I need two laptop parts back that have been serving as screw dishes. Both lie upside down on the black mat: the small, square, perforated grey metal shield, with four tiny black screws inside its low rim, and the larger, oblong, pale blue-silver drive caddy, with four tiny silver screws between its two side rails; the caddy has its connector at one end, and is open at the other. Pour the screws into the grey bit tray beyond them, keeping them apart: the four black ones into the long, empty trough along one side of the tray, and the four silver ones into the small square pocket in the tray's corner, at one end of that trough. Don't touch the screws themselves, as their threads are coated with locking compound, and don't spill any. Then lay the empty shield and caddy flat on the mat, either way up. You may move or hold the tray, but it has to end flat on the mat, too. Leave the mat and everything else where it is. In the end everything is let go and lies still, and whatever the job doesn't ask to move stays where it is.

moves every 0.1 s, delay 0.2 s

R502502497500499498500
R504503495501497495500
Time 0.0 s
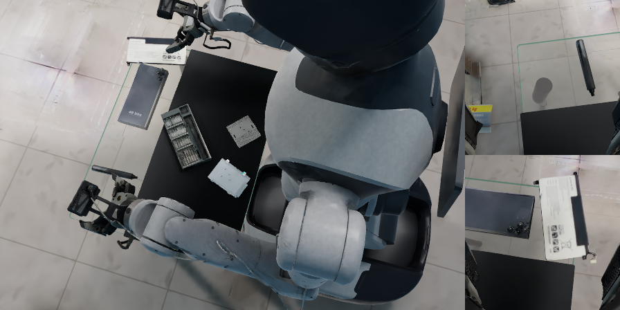C575 R458738403421560512515501599121e578731381 L422730285424557531539501592121e539727243

R508505489502494491500
R510506486503492489500
R512507483504491487494
R513508482504490485494
R513508481504490485492e486496526
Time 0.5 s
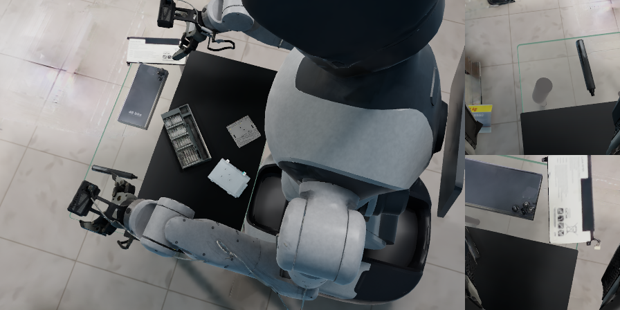C575 R463742398431572507505496600119e575729387 L422730285424557531539501592121e539727243

R512508482504490485495e489476573
R514510483505489485494
R517511492509488484500
R516511492508489483495e465438576
R515510493508490484500e459440555
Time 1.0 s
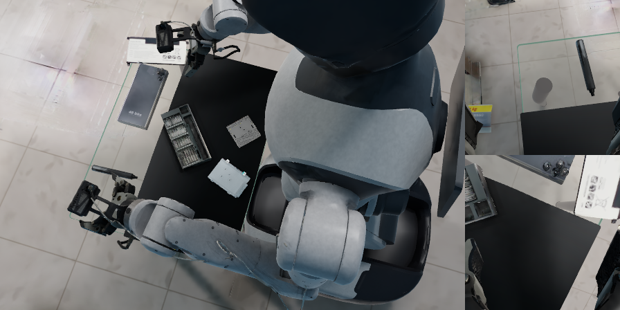C575 R470747385453588498485494599109e567718411 L422730285424557531539501592121e539727243

R513509492508490485494
R514509488507490485500
R515510483505491486494
R516512481505491488500
R513510482503493491500
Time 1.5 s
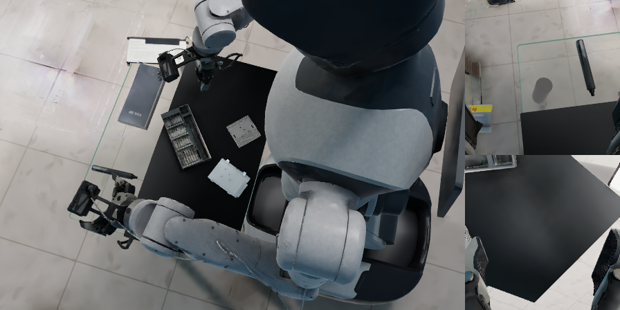C575 R481754376483599500464493593100e548696430 L422730285424557531539501592121e539727243

R514510479502494493500
R517512476502495493500e475490492
R521515472502495492500e473492489
R511508484502496496500
R511508483501497497493
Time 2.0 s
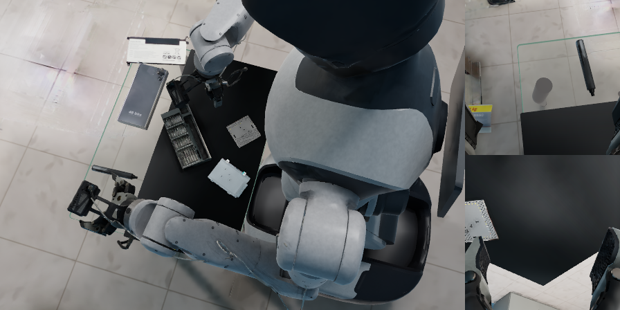C575 R489760366496600503456496590099e536691428 L422730285424557531539501592121e539727243

R516512478501498496493
R522516472501497495500e479499485
R514511481501497497500e482492491
R510508486501497498500
R510509484501498498500
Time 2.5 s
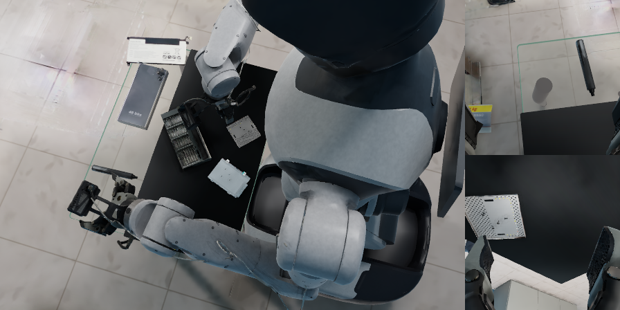C575 R497766356502600504452498588093e528691423 L422730285424557531539501592121e539727243

R514510482501498498500
R512509485500498498500e484494489
R510507489e484489492
R502506495501499500500
R501507496
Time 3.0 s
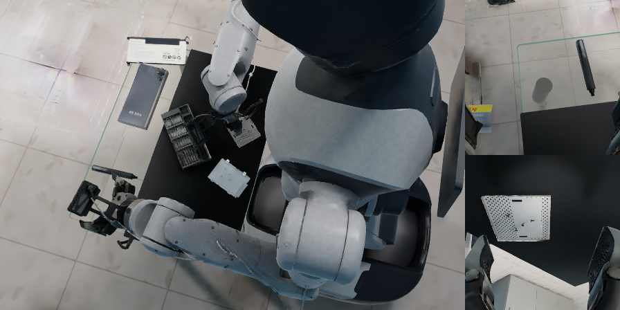C575 R502770349506600504450499587093e523690419 L422730285424557531539501592121e539727243

R502507496501499499500
R503507497e491493495
R502506497e491491495
R500505499
R501506498
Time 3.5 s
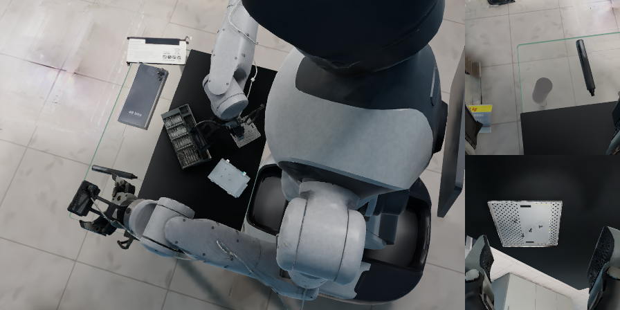C575 R503773347506600505449499586093e519688416 L422730285424557531539501592121e539727243

R501504499
R501502499e496495498
Re496494499
hold
hold
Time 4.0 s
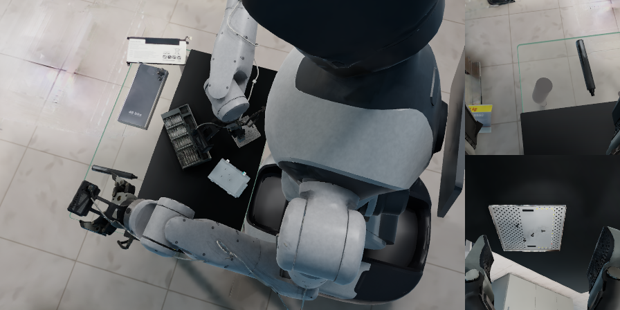C575 R504774346507600505449499586093e518687415 L422730285424557531539501592121e539727243

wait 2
R500502499
R501505498
R502506497
R503506497
R503506496500501499500
R503506496e496499496
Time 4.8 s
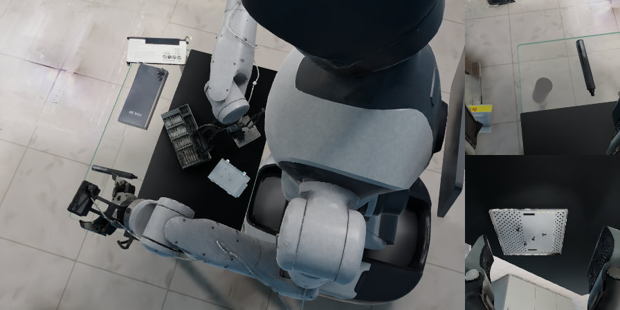C575 R504776345506600506449498586093e517688414 L422730285424557531539501592121e539727243

R503506496e496498496
R501505497
R502505497
R503505497
R503506497500501500500
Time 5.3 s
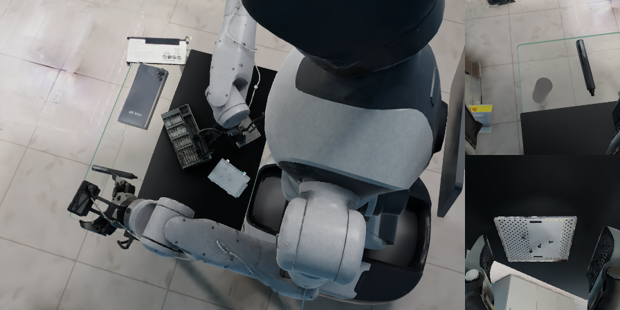C575 R505779344507600506450499587093e516689412 L422730285424557531539501592121e539727243

R502506497
R502507498
R502507499
R501505499
R501504499
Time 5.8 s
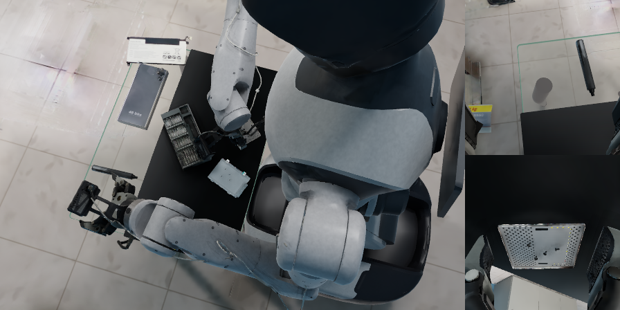C575 R506782343507600506451498587093e516690411 L422730285424557531539501592121e539727243

R501504499
R501504500
R501503500
R500503500
R500500500
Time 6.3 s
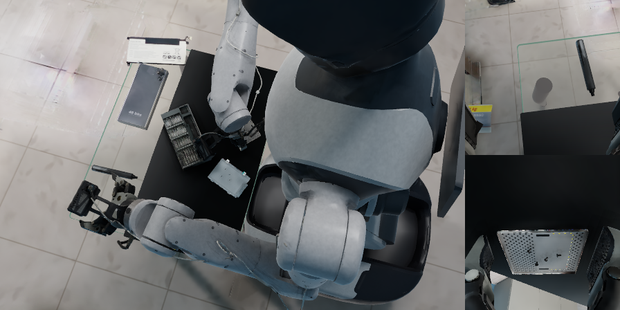C575 R506783343507600506451498587093e516691411 L422730285424557531539501592121e539727243

hold
R500499500
R500499501
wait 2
R501499501
R501498501
R500498501500500500494
R500499500500500500494
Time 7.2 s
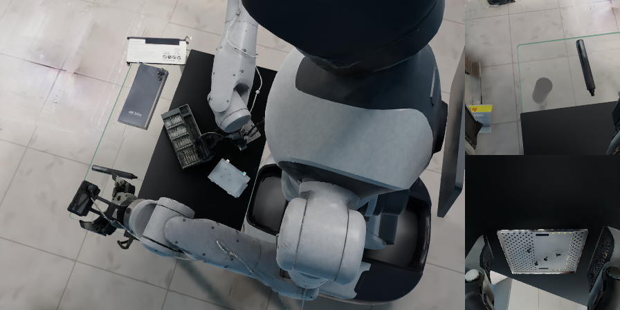C575 R506782343507600506451498587093e516691411 L422730285424557531539501592121e539727243

R500500500500500500488
R501500500500500500488
R501500500500500500488
R500500500500500500488
R500500500500500500488
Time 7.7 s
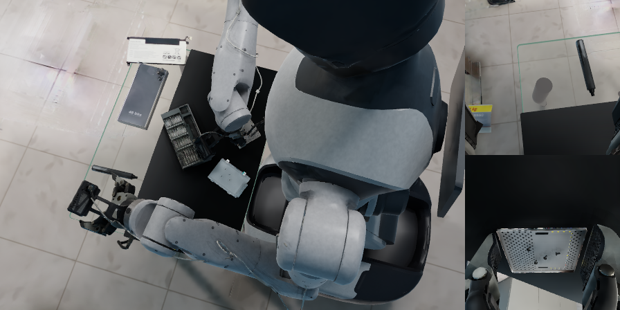C575 R506782343506600505451498587075e516691411 L422730285424557531539501592121e539727243

R500500500500500500488
R500500500500500500494
R500500500500500500494
R500500500500500500494
R500500500500500500504
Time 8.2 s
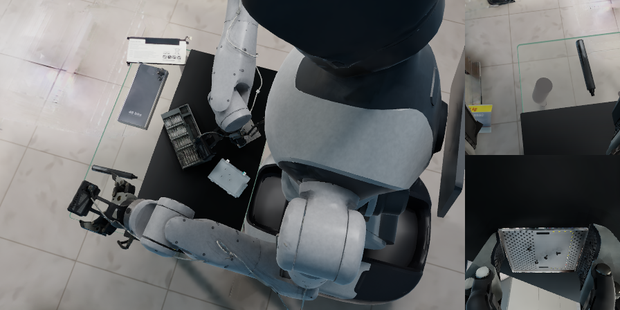C575 R506782343506600505451498587073e516690411 L422730285424557531539501592121e539727243

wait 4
R500494500
R500487500
R493478499
R487473497500501501500
R474479495499502502500
R466487492498502503500
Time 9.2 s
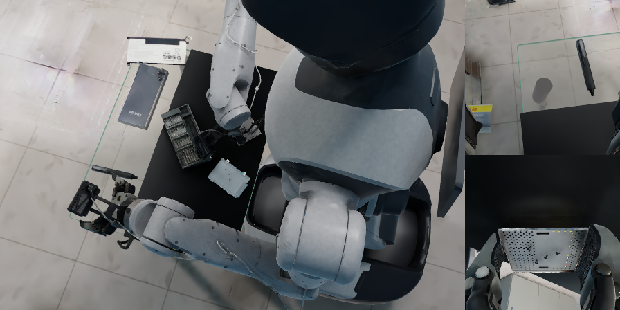C575 R503774342507600506452498587073e515687411 L422730285424557531539501592121e539727243

R471494494499502503500
R472497492499502502500
R468500491499502502500
R462500491499502503500e489495485
R463500490498502502500e489495484
